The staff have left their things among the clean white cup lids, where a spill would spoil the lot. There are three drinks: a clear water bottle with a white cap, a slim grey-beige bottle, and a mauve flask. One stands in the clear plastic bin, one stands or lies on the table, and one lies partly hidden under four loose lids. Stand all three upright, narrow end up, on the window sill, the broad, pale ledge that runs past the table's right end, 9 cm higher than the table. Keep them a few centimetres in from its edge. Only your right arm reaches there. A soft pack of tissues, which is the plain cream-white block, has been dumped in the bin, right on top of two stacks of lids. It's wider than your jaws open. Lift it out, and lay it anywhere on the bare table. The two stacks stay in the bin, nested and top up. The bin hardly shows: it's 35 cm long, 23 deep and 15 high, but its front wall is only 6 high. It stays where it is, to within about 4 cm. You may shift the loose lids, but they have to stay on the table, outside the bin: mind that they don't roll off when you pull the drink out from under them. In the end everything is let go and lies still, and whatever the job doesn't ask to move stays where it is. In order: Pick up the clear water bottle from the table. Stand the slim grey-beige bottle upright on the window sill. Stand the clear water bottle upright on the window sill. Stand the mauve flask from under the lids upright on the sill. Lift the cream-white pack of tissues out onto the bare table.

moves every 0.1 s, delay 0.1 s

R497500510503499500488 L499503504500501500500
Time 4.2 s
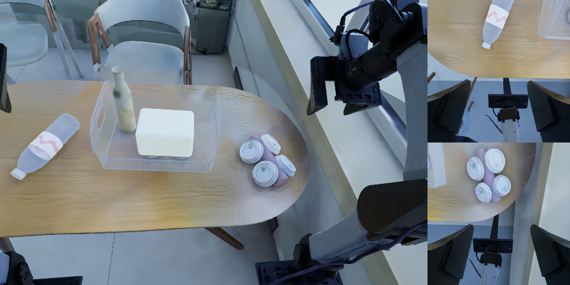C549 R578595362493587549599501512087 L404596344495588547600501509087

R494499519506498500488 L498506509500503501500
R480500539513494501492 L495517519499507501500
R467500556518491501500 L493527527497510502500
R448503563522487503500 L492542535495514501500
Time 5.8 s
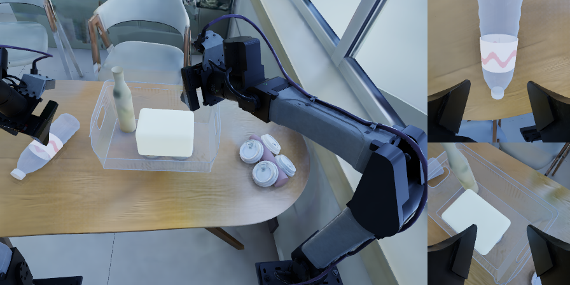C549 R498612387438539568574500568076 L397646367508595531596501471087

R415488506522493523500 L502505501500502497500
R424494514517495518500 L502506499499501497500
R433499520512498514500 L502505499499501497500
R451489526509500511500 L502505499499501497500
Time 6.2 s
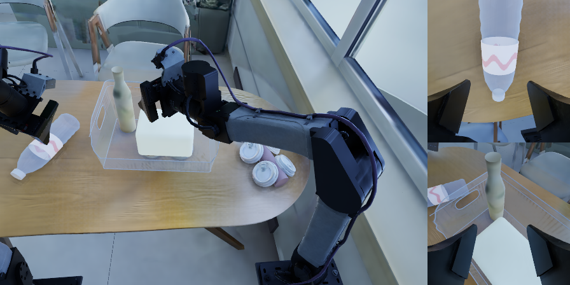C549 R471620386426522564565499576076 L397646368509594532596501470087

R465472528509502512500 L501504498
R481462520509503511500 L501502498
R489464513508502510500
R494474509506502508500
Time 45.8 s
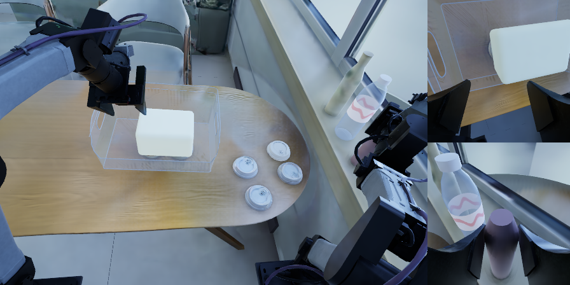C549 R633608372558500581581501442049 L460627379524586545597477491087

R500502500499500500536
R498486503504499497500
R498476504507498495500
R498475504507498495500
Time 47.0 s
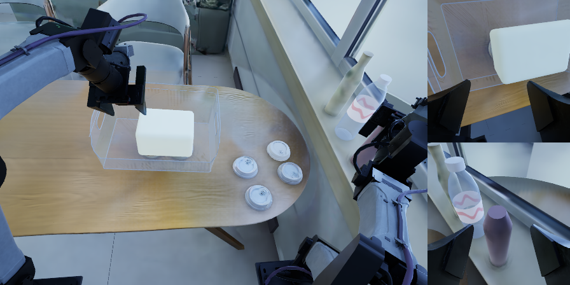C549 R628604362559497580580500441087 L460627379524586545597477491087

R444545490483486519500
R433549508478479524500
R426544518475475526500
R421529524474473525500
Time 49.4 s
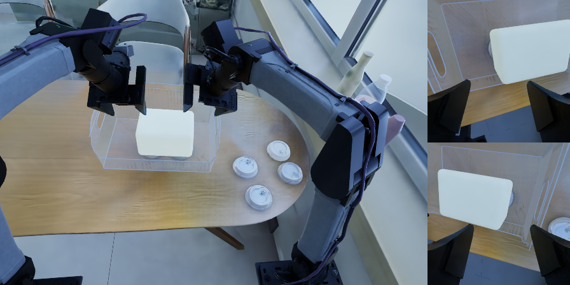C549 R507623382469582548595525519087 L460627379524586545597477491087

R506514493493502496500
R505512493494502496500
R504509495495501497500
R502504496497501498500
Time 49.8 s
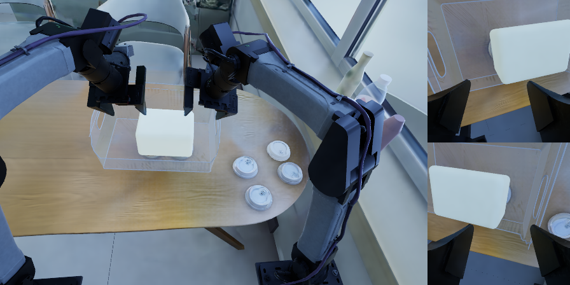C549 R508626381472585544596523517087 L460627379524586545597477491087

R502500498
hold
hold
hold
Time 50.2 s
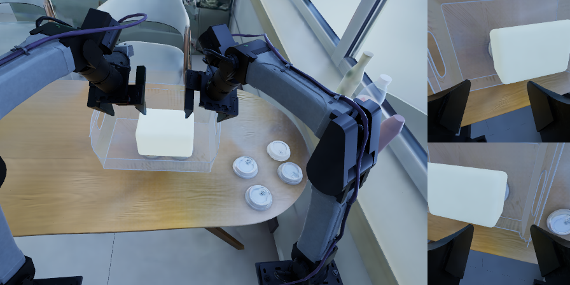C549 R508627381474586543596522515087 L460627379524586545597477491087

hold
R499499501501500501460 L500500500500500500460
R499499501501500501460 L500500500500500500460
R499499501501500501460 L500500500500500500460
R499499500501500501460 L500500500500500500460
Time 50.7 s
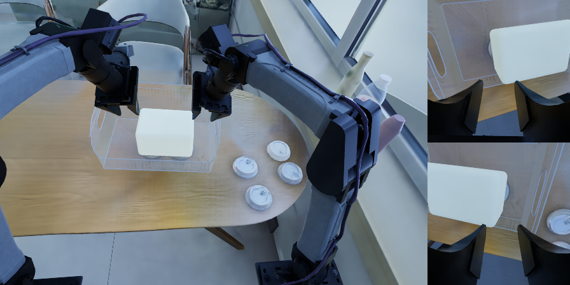C549 R508627381474586543596522515042 L460627379524586545597477491041

R499499501501500501460 L500500500500500500460
R499499500501500500478 L500500500500500500478
hold
hold
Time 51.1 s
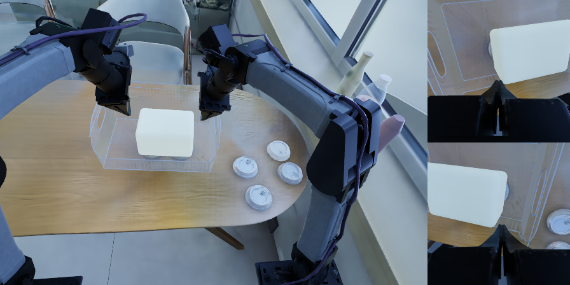C549 R508627381474586543596522515000 L460627379524586545597477491000

hold
hold
hold
hold
R500500500 L500501501
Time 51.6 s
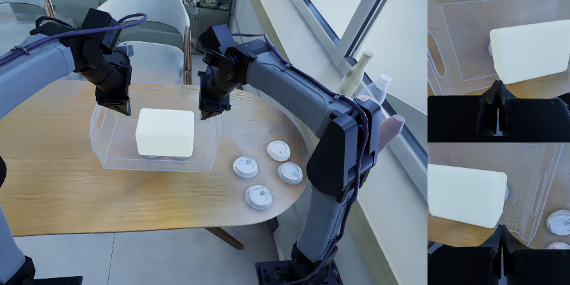C549 R508627381474586544596522515000 L460627379524586545597477491000

hold
R497506506500499501500 L499508507501499499500
R495512512501499502500 L499515512
R495523516 L500526516502499499500
R495534517 L499536518
R496543515 L497542516
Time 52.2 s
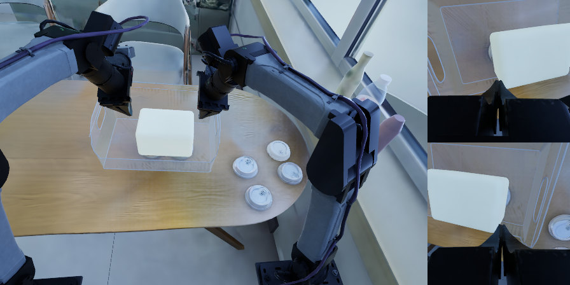C549 R507628383472584546596523516000 L460630381524586545597477491000

R498547515497500500500 L497541515501499500500
R496540511496500499500 L502530511
R493530508497499499500 L507521508502500499500
R490520505 L510512506
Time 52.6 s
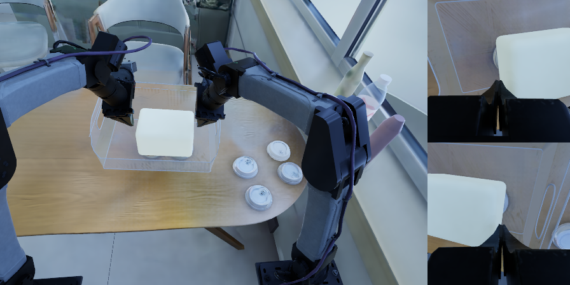C549 R506639385474585545596522515000 L460641383523587543597478492000

R489514503 L511508504
R490514502 L513507502
R488514501497499499500 L514507500
R491511503 L512506500
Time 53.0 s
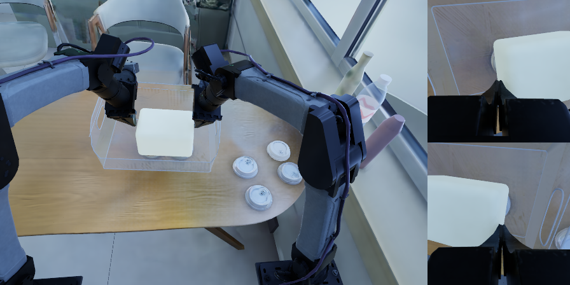C549 R504640385473586544596522515000 L462642384524586544597477492000

R493508504 L508505502
R494505505 L506504502
R494505505 L506504502
R494504505 L506504502
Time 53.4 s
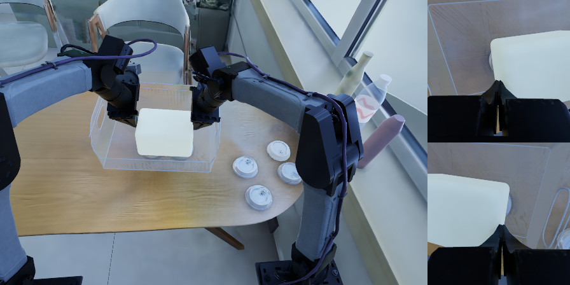C549 R504642385474586544596522515000 L462643384523587544597478492000

R494505505 L506504502
R495505503 L506504502
R497504500 L507504500
R497503499 L506504499
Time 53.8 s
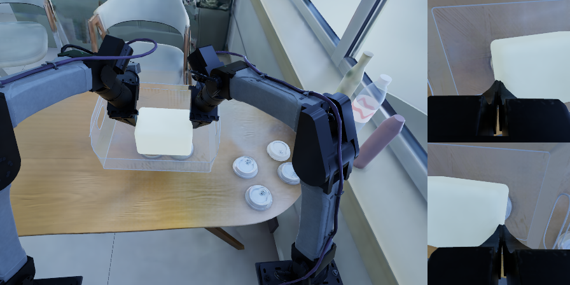C549 R503642387475586544597521515000 L462643385522586546598479493000

R498501498 L506504498
R498501498 L506503498
R498501498 L506502498
R499501498 L506501498
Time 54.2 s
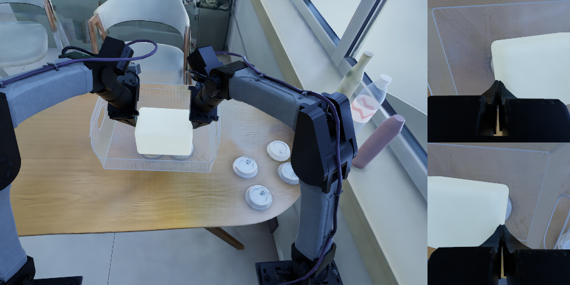C549 R503643387475586544597521515000 L462644385522586546598479493000

R499500498 L505501498
R499500498 L505501498
R499500498 L504500498
R498500498 L504501498
R498500499 L504500498
L504500498
L503500498
L503500498
L503500498
L503500498
L502500499
L502500499
L502500499
L502500499
L502500499
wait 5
R500494498499500500500 L500494497498501500500
R501489496 L500489495497501501500
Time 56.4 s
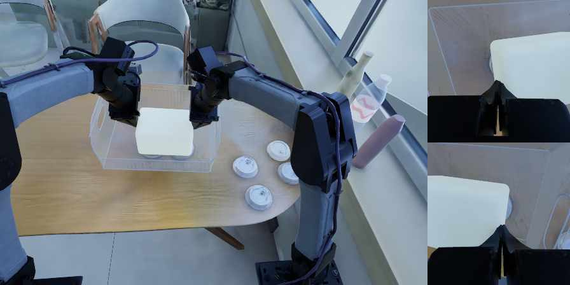C549 R503643387475587543597520515000 L463644385522586546597478493000

R502478494498500499500 L499477493496501501500
R503467494498500499500 L497466491496500501500
R500455493501500501500 L496453491500499501500
R498449492504501503500 L496445490503498501500
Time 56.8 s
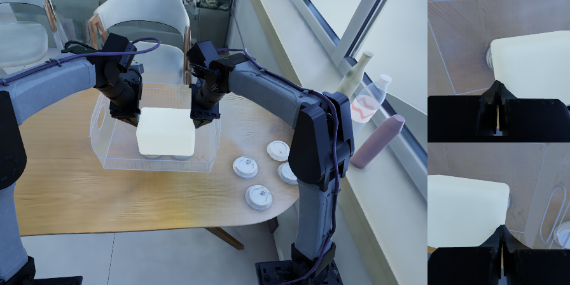C549 R505639385478589539597518513000 L464641383523588541597478493000

R498455478505502504500 L497451477505498500500
R498458466506502505500 L498453465506498500500
R500464451507502505500 L497459449507497500500
R501468442508502505500 L497463440507497500500
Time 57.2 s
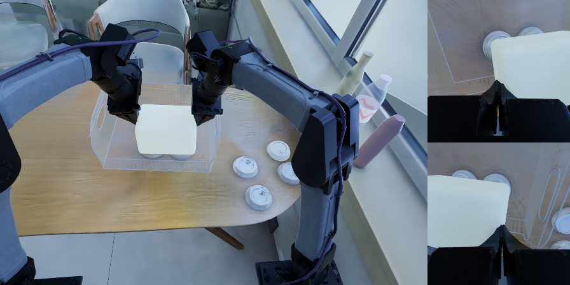C549 R505632378479590538598518513000 L465634377523589539597477493000

R502475439508503505500 L497469437507496500500
R503480441507504505500 L496474439507496501500
R501483446508503506500 L497477445509496500500
R499484450508503507500 L498477449510496499500
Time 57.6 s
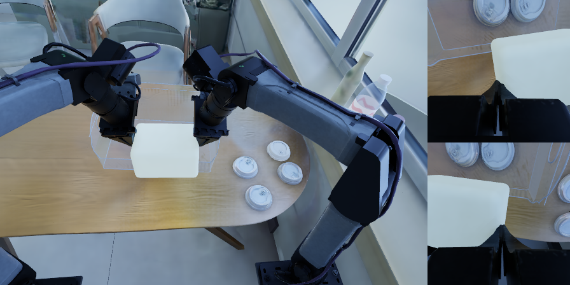C549 R508628353479590537598517514000 L468631351523590537597479492000

R494491465510502509500 L500484466512496497500
R490498478511502511500 L502490482514497495500
R489512495510503510500 L500504499513496495500
R489521509511504510500 L499513514514495496500
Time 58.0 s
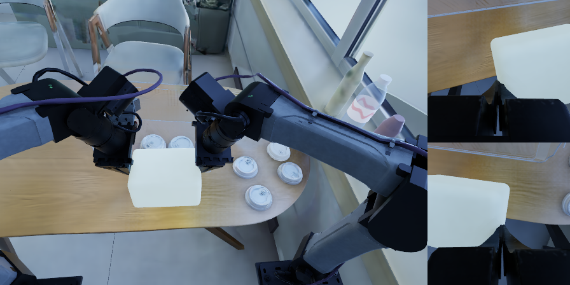C549 R509631339478591536597517516000 L469633336523591535597479490000

R489522517512504510500 L498514522515495496500
R490521519512504510500 L498513525516495496500
R493514517512504508500 L497507524515495497500
R496510515511503507500 L495503521514495498500
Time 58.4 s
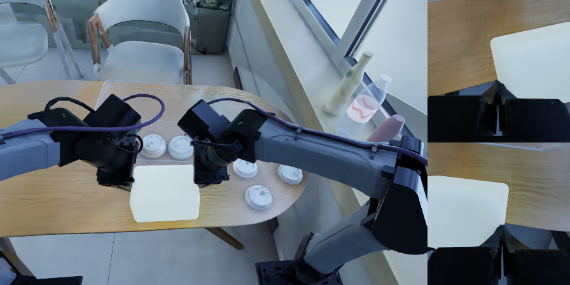C549 R509645337478591535597517516000 L469647333523591534597479491000

R496500516510503507500 L495493522514495498500
R496493516510503506500 L495487523514495498500
R496488517510503506500 L495482524514495498500
R496488517510504506500 L494481524513495499500
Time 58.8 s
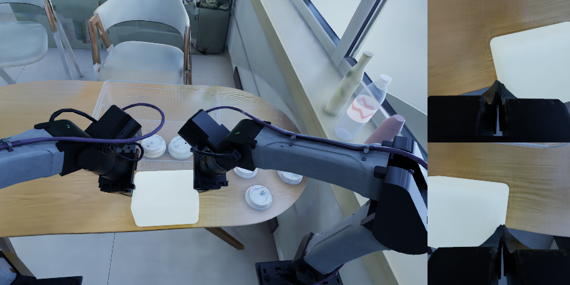C549 R509648337478591535597517516000 L469650333524591534597478491000

R496488517510503506500 L494481523513495499500
R496488517510503506500 L494481523513495499500
R496488516510503506500 L495481522513496499500
R497489513508503505500 L495483519511496498500
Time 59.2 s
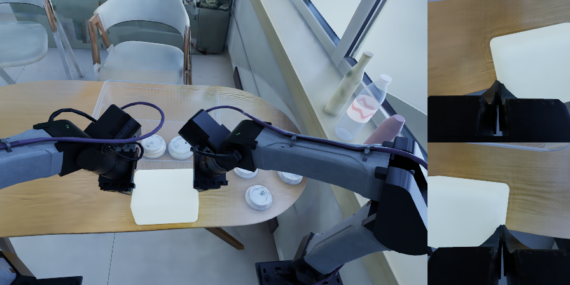C549 R509647338476589539597519516000 L468649335523589539597479491000

R497492509506502503500 L496488514508497499500
R498496505503501502500 L497495509504499500500
L499499504
hold
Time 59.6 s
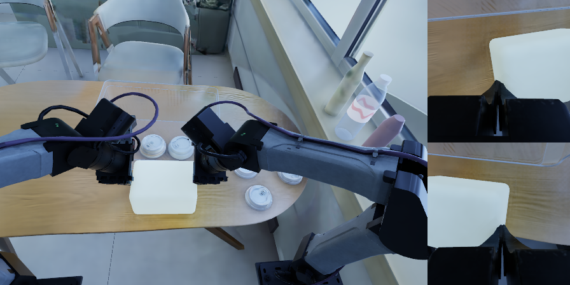C549 R508645341474586544597521515000 L467646338523586545597478492000

R501501498
R501501498
R501501498
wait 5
R500504499 L501504500
R499508500 L502508501
R499512500 L502512501
R498514500 L502514501500500499500
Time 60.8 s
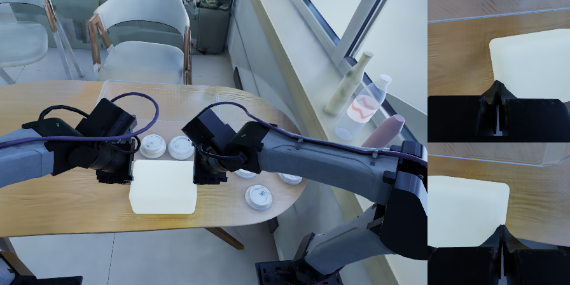C549 R508646341474586544596522515000 L467646339523586545597478492000

R498515500 L501516500
R497514501 L500518499
R500514500 L497518497
R504513499 L494517495498501501500
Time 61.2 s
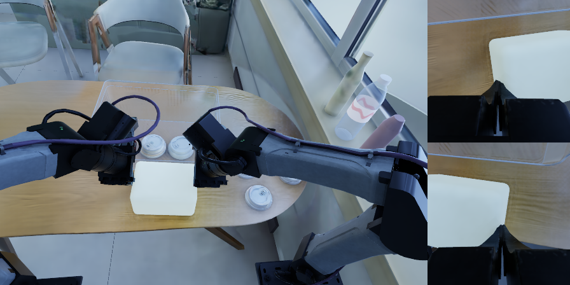C549 R508649341474586545596522515000 L468649340523585546597478491000

R509511499499498499500 L488515494
R514508498498498498500 L484512493498502501500
R524503496498498496500 L475510489496501502500
R535503494497498493500 L467508484495500504500
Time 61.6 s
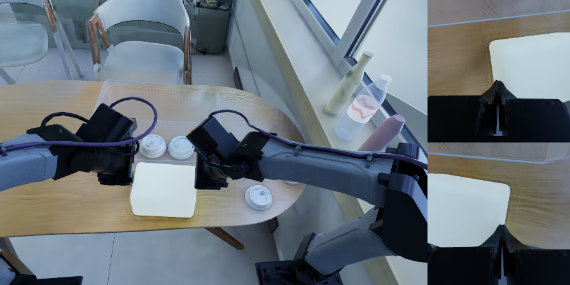C549 R508650341470585544595526515000 L467650340526585546597476490000

R535491494497499490500 L468493482495499505500
R533482493496499488500 L470483480493499507500
R525479494497498488500 L477481481493500507500
R519476497498499490500 L482478487495500506500
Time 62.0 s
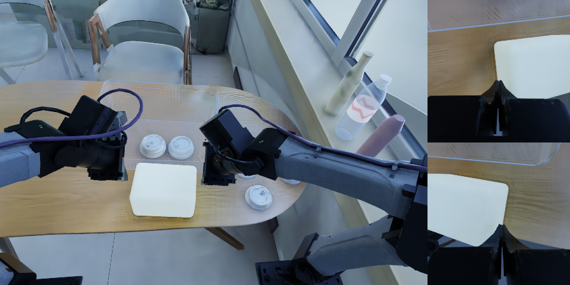C549 R511644341466583545594530515000 L463644342528583549596473490000

R520488497498499489500 L482492485495499507500
R522500495497499488500 L480504481493499508500
R524508493496499487500 L479511480492499508500
R523509493496499487500 L480512481492499508500
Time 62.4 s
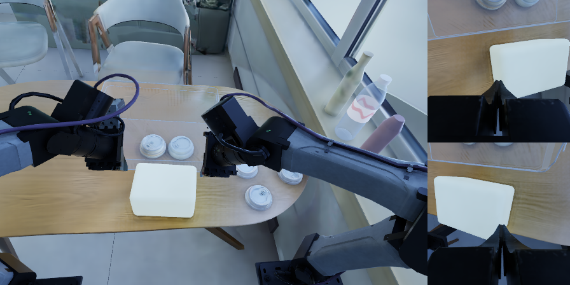C549 R510637342464581546593532516000 L464637343530581550595472489000

R523508494496499488500 L481511482493499508500
R522508495497500488500 L481510482493499508500
R520507495497500489500 L482510484494498507500
R516506495498500491500 L485509487495498506500
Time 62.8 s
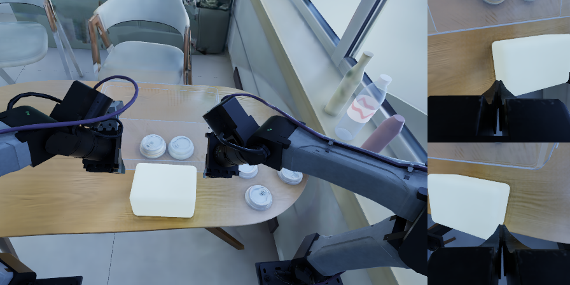C549 R513638342467583544594529516000 L462638341529583548596473489000

R513506496498501492500 L489509490496499505500
R510505497498501494500 L492510492496499505500
R507504499499501496500 L494508495497499503500
R503503499 L497506497
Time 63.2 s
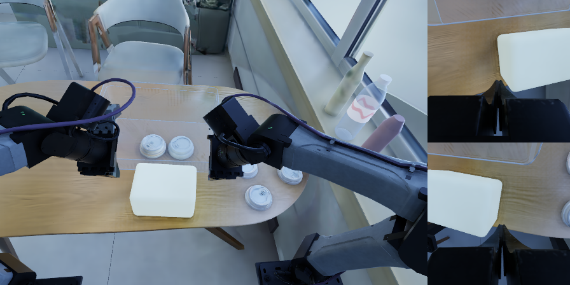C549 R516638341472586543596524516000 L460639338526585546597476490000

R501503500 L499504499
R500502500
R499502500
R499502500
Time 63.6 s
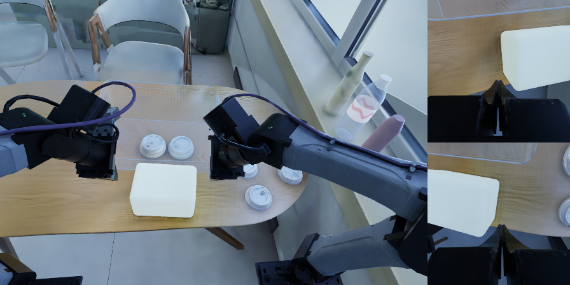C549 R516639341473586543596522516000 L459640338524586544597477491000

R499502500
R499502500
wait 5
R505495498499499499540 L498496499499500500540
R511490495498498498540 L495493496498501501540
R522471502499496494540 L485482495497502503540
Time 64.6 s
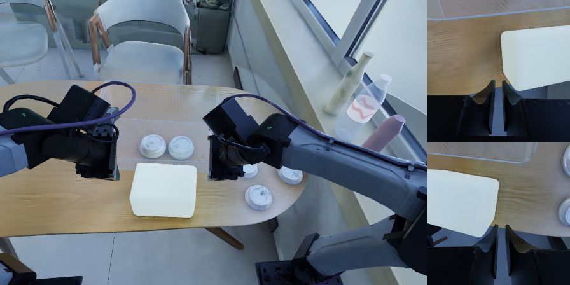C549 R517639341474586543596521515025 L459640338524586544597477492025

R529453508501492492540 L477470493497503504540
R527435524505490492540 L467456504500502505540
R524433533506488490526 L461449512501501506526
R521437539506486488508 L458453517501500506507
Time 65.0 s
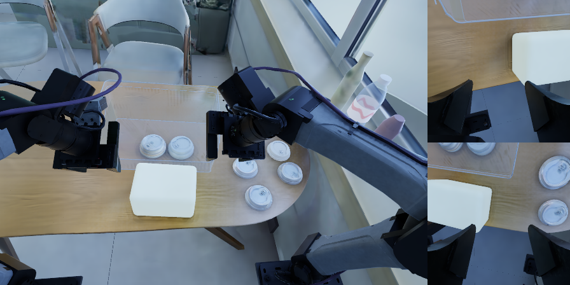C549 R524619351477584550597516519085 L448630341517587546598482496085

R519443541506485487500 L460461518500500506500
R519449536506486488500 L469475512498501505500
R519452533507487491500 L477482507497502504500
R515464521505490493500 L489487502498503502500
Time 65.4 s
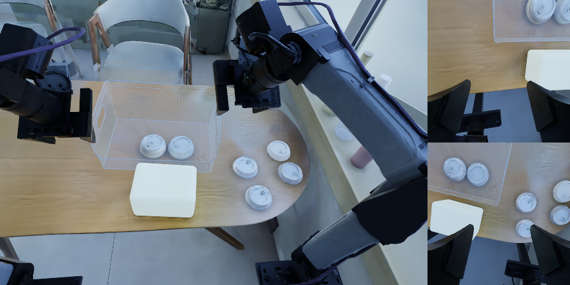C549 R528599368480579558596504528086 L435619349509586550599489502086

R512475512503493496500 L497490499498504500500
R506490501500494497500 L502494497498504499500
R503498497498495498500 L504495497498504499500
R500501496498496499500 L504495498499503499500
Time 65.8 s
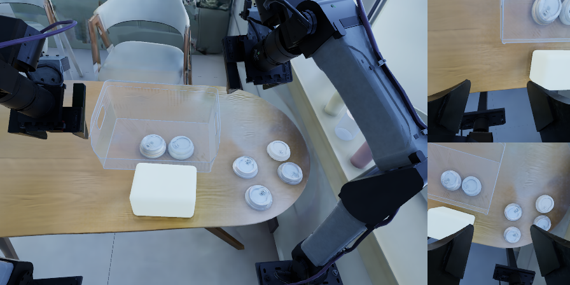C549 R531593373481577561595499531086 L433618349508587549599490501086

R498500497498497500500 L504494499499503498500
R498499497499497501500 L504494499499503498500
R498499497499497501500 L504495499
R498499498 L503498499
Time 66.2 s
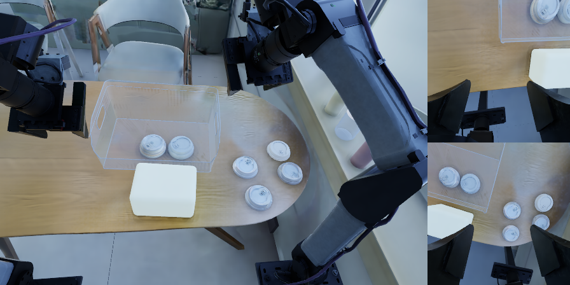C549 R531593372481578560595499532086 L434617349509587549599489500086

R499499498
hold
hold
hold
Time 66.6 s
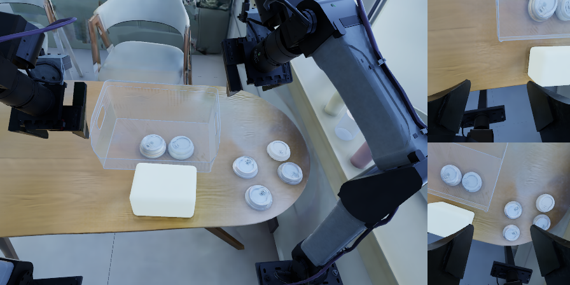C549 R531593372479578559594500534086 L434617348511587548599488499086

hold
hold
hold
hold
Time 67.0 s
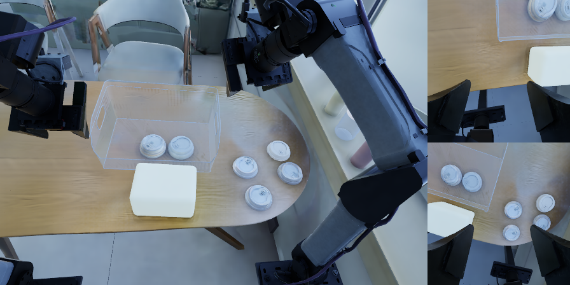C549 R531593372479578559594500534086 L434617348511587548599488499086

hold
hold
hold
hold
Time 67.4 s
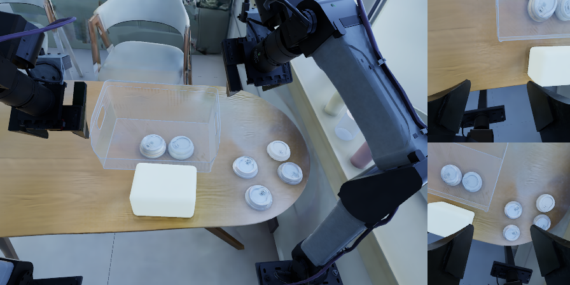C549 R531593372479578559594500534086 L434617348511587548599488499086

hold
hold
hold
hold
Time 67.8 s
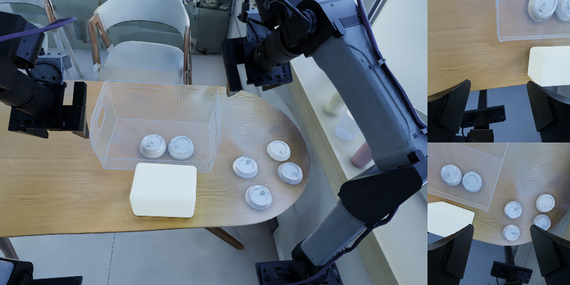C549 R531593372479578559594500534086 L434617348511587548599488499086

done
